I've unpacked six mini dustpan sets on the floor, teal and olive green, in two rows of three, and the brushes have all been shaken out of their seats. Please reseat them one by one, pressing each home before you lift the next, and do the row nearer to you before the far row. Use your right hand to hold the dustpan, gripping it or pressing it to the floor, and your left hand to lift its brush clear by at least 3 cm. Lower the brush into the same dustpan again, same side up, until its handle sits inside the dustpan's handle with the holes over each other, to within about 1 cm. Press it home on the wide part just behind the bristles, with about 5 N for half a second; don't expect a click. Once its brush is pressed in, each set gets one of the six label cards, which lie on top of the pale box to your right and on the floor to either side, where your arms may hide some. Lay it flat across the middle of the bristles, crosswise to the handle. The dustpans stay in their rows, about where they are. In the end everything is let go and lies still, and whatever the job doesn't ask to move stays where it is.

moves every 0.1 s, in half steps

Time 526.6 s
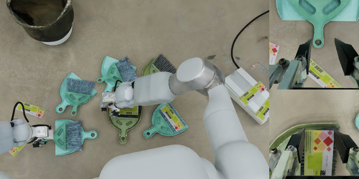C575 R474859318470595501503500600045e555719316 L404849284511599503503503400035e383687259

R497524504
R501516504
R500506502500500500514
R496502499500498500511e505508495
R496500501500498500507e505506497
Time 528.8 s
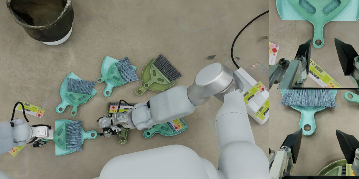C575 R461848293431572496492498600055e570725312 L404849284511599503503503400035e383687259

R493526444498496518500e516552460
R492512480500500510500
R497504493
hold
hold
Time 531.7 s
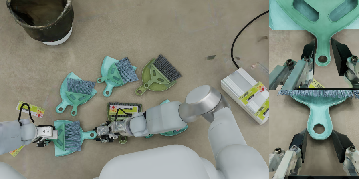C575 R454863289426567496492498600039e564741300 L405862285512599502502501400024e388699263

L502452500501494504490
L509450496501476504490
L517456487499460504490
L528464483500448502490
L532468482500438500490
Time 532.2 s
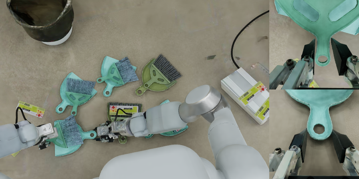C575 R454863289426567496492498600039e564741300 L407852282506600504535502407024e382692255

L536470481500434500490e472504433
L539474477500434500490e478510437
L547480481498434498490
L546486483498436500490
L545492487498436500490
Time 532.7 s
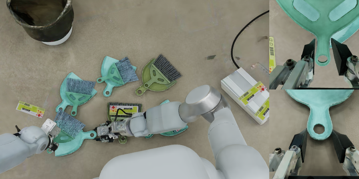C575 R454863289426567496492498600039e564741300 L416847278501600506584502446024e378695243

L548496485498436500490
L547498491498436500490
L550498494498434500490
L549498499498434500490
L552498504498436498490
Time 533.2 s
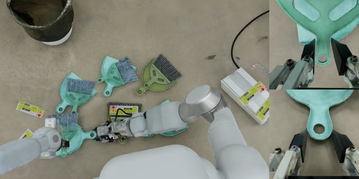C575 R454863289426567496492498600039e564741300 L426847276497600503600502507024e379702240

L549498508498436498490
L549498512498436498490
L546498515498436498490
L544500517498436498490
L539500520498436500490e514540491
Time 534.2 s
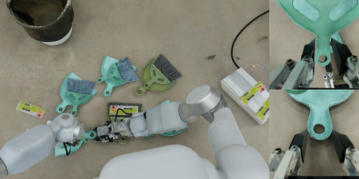C575 R454863289426567496492498600039e564741300 L442846286498600498524502597024e386719238

L519512526501448496490e528564452
L515524515499456496490
L509538508499474494490
L505546507502490492490e526542471
L498540498e525540466
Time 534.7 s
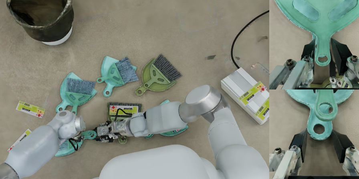C575 R454863289426567496492498600039e564741300 L443854290502600499499501600024e391730230

L503528495499498496490
L504512499
L502504502
L506500501
L506500501
L504500501
L504500503
L504500501
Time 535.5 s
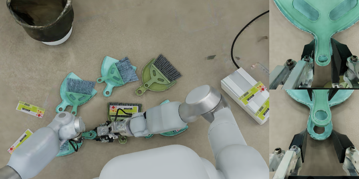C575 R454863289426567496492498600039e564741300 L444856289504600498498502600024e393733228

L504500501
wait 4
L502502500500500498490
L502506500501500494490
L502514500501500494506
L498518500501500494500e519526467
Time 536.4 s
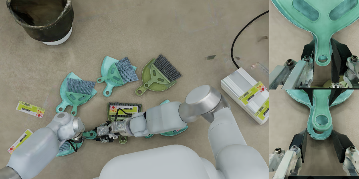C575 R454863289426567496492498600039e564741300 L445858290508600499499501600024e394733227

L500514500e523530464
L501512494
L500506498500498498514
Le505506493
L498500500500500500496
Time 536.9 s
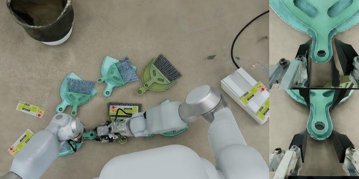C575 R454863289426567496492498600039e564741300 L445860290509600500498500600034e397737222

L500502498498500500490
L500502498498500500492
L500500502
hold
hold
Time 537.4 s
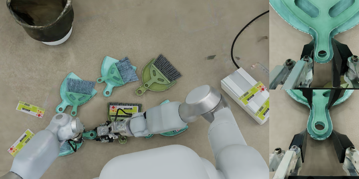C575 R454863289426567496492498600039e564741300 L445860289509600499498501600025e397738222

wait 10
L494496499
L488494498
L462492497501500504475e501502474
L444494493500500510475e502504468
L445506489498498512486
L453512491497498514500
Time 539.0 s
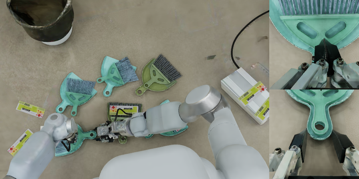C575 R454863289426567496492498600039e564741300 L435859289502600499499501600000e397738218

L467512491498498512500
L487510495e512512492
L496506497e512512490
L501504494
L501502496
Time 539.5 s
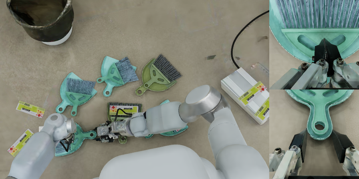C575 R454863289426567496492498600039e564741300 L431861289499600498498502600000e398739218

L501502496
L501502496
L501502496
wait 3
L500502500
L500504500
L500506500
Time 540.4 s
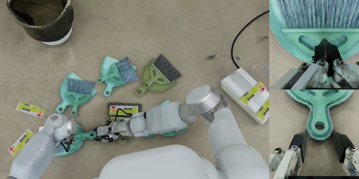C575 R454863289426567496492498600039e564741300 L431861288499600498498502600000e399739218

L500506500
L500506500
L502504500
L502504500
L500506500e509510494
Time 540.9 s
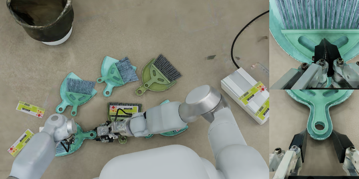C575 R454863289426567496492498600039e564741300 L431862288499600498498502600000e399740218

L500500500
L500500500
hold
hold
hold
L500504500
hold
hold
hold
hold
hold
hold
hold
hold
L500500500
hold
hold
hold
hold
hold
hold
hold
hold
hold
L500498500
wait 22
L500502500
hold
hold
hold
hold
hold
hold
hold
hold
hold
hold
hold
hold
hold
R500500500500500500514 L500488500
R500500500500500500513 L498478500
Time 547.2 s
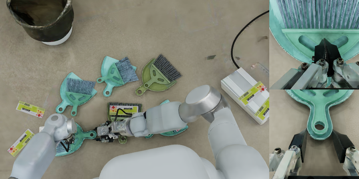C575 R454863289426567496492498600043e565740300 L431861288499600498498502600000e399740217

R500488500500500500510 L484450511502504500540
R502478502 L469430520502508502540
R517456516503498496469e541478520 L440424543503514505540
R531440527505498493469e557462532 L423430558505518505528
R557430544511496488479 L399450568505518507515e480476520
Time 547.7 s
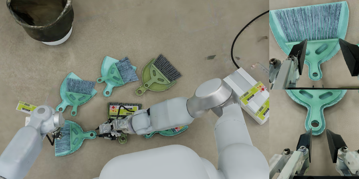C575 R460854291430571497491495599022e573734305 L418847296496600499510501599052e392732219

R577430552514490482494 L392470570502520509507e491488527
R599446564516486479500 L386488569502520511500
R607462568517486477500 L386496571502520509500
R614480571518486473500 L389516566500520508500
R616490574518484473500 L392530562500518508500
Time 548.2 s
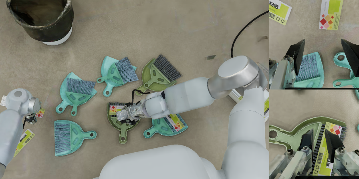C575 R487845308447585500476484596019e585714316 L391847313488599502530501595056e392731230

R618494574518484473500 L413554550500514508500
R621498577516484471500 L422570542500510508500
R621500577514484472500e503430525 L451560523497508504500
R621500581516484473500e498434522 L463540511
R624506584516484471500 L478518506e517512518
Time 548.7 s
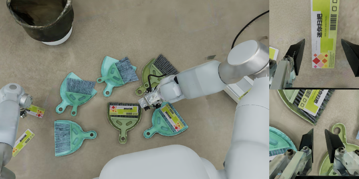C575 R517845326469595506457480588019e588699321 L377860321485599503538503592056e399735243

R621510581514484470500 L494504501e508508502
R619520579512484470500
R612524575510484471500
R581520557508490481500
R555514541507494487500
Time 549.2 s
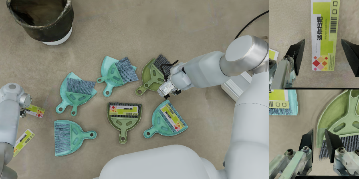C575 R543849342489599511443484580019e585694323 L376860321484599503537503593056e400736243

R527508520502496492500
R509504508
R503500505
R504500503
R504500503
R504500503
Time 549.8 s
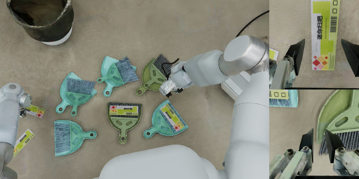C575 R545850344491599511441486580019e584694323 L376860321485599503538503593056e400736243

hold
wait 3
L502508502
L504516503
L505524503
L503526505
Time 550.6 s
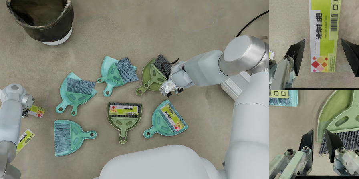C575 R545850344491599511441486580019e584694323 L378864321485599503538503593056e402737245

L501520504
L497510504
L495502503502500502495
L498502502502500502495
L500502500500500500492
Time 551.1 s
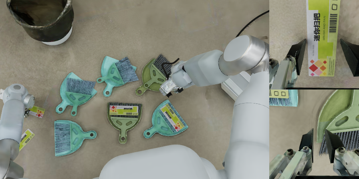C575 R545850344491599511441486580019e584694323 L378866322484599503538503593052e404738247

L498502498500500500492
L500502500500500500492
L500502500500498500492
L502502500500498500492
L502502502500500500492
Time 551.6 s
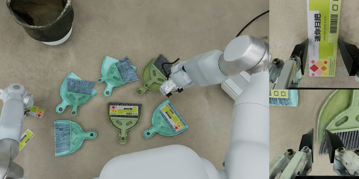C575 R545850344491599511441486580019e584694323 L377865321484599503537504593045e404738246

L502502502500500500495
L502502502502500500495
L504492501502500500506
L504482499
L511448488500512500500
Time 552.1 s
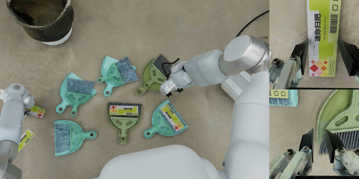C575 R545850344491599511441486580019e584694323 L379863321484599503539503592045e401736243

L522420482500522498500
L548414465501540496500
L575420452501554496500
L591450432498566498500
L600476426498574498500
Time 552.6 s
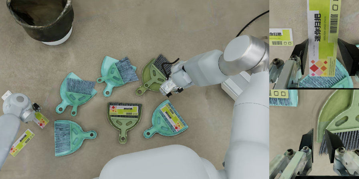C575 R545850344491599511441486580019e584694323 L393845309488599509575503567045e388725226

L604498417498574498500
L603508414500574498500
L596530419500568500500
L589548422500562500500
L565548441500544500500
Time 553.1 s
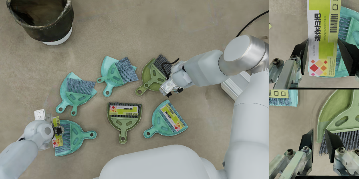C575 R545850344491599511441486580019e584694323 L416851291495599516599503511045e384720218

L543540459498526500500e501502516
L517520485500512500500e498496518
L500504500
L495498507
L495498505
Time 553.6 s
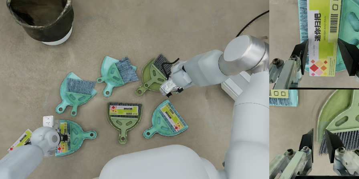C575 R545850344491599511441486580019e584694323 L420855287497599515600503503045e384720220

L497498504
L497498504
L497498504
hold
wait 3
L500508500
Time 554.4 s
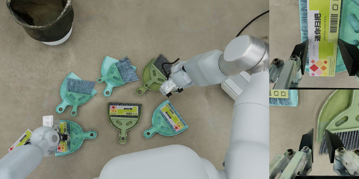C575 R545850344491599511441486580019e584694323 L420855287496599516600503503045e384720220

L500514500
L502522498500502498500
L502528498
L501524496e502502521
L503516496e498496522
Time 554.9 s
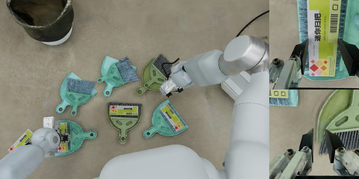C575 R545850344491599511441486580019e584694323 L420860287497599516600503502045e385722222

L500506500500502500514
L502502500500502500511
L502500498500500500507
hold
hold
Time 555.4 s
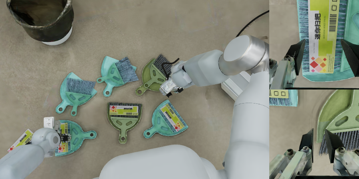C575 R545850344491599511441486580019e584694323 L420861287497599516600503502055e385721223

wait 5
L504490503
L505478503
L527458518503508496481
L546442534505514493481
L575440556510520490487
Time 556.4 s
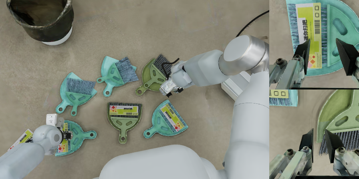C575 R545850344491599511441486580019e584694323 L427852291501598518600500495038e384719224

L591444565512526490500e499492536
L608460570514528489500e509506549
L612472573514530489500
L612484571514530489500
L610492573516528489500
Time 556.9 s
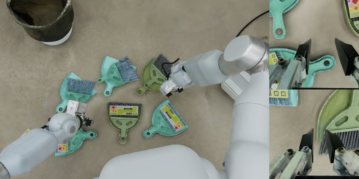C575 R545850344491599511441486580019e584694323 L455844309517594529595492469036e387722235

L606498570516528491500
L606500572518528491500e537522569
L606500574520526492500e541520571
L602502571520526494500
L604504572520526494500
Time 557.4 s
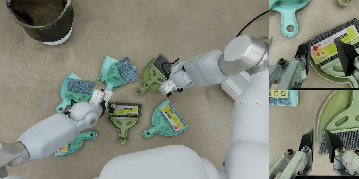C575 R545850344491599511441486580019e584694323 L484843327534586539583492445036e398730251

L604504573522526494500
L602508573521524496500
L600512571523524496500
L597514568523522496500
L587520564521520498500
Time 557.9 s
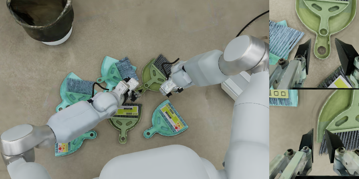C575 R545850344491599511441486580019e584694323 L512844345548575546569501427036e415736264

L562518549515514499500
L534514533510508500500e543518510
L509510518506502501500e519512498
L502506502
hold
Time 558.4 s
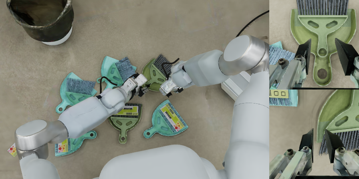C575 R545850344491599511441486580019e584695323 L519846350551571549565506424036e424740268

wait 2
R500512500 L504514501
R498522502502502502500 L507524504498502502500
R496538501500504502500 L515546507
R496550501500506500500 L516560513
R495546505 L511562508498502502500
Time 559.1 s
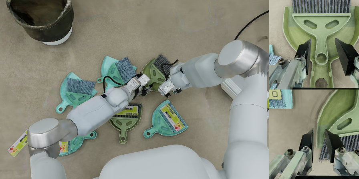C575 R544857345491599512443485581019e582700322 L524855352552571547564505423036e432742270

R498540502 L505556507
R500526502 L498536508
R498516500 L498522502
R498508500 L498510500
R496504497 L500504500
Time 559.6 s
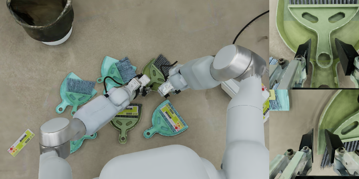C575 R544862346491599513443485581019e580705321 L524861354551572547564505423036e439745270

R498502498500502502482 L502502498500500500464
R499502496500502502482 L502502498500500500464
R501502496498500500491 L500502498500500500476
R501502496 L500502498498500502480
L500500498498500502480
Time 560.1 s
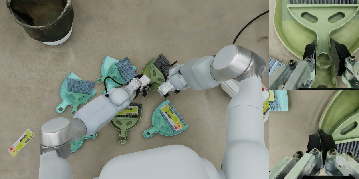C575 R544862346491599512444485581003e580705321 L524861353551572547564505423021e440745270

L500500500500500500480
Le499506494
hold
hold
hold
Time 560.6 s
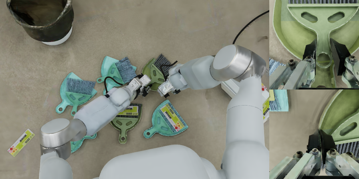C575 R544862346491599512444485581003e580705321 L524861353551572547564505423021e440745270

hold
hold
hold
hold
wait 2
L498492500
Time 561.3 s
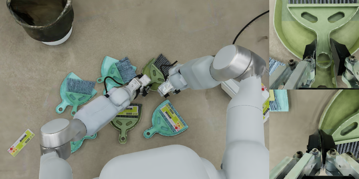C575 R544862346491599512444485581003e579705321 L524861353551572547564505423021e439745269

L498484502
L491464502503500496490
L485446505505500495490
L464442497507502495490
L456438487507502493490
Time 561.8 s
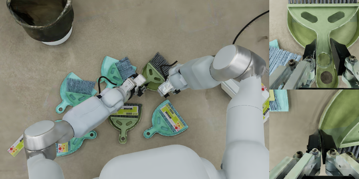C575 R544862346491599512444485581003e579705321 L517852352553570548564505423021e428742267

L454448483507502493490
L465454483505502493490e441486468
L485472491e471496480
L501492496
L521512498497502504490
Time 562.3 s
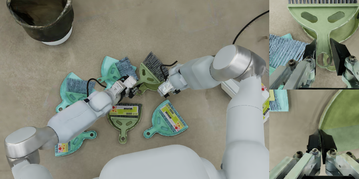C575 R544862346491599512444485581003e579705321 L511846349555567550563505423021e418740263

L528526501495500505490
L537532507495500505490
L533540509495500507490
L526532505495500507490
L516524501
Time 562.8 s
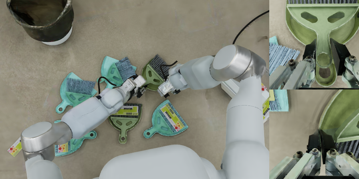C575 R544862346491599512444485581003e579705321 L518854350551572546563505422021e427743267

L506512501
L502504498
L504500501
hold
L504498501
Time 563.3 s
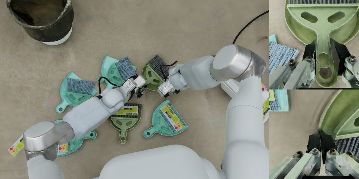C575 R544862346491599512444485581003e579705321 L518855350551573546563505423021e429743267

L506498499
L504498501
L504498501
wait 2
L496500497498500502490
L495502493495500503490
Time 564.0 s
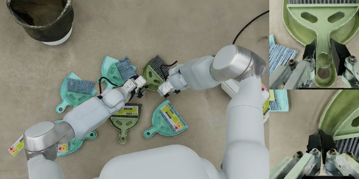C575 R544862346491599512444485581003e579705321 L519855349551573545563505422021e429743267

L488504489493498505490
L480506486491498506490
L480508488491498506506
L484508491493498505500
L489506496
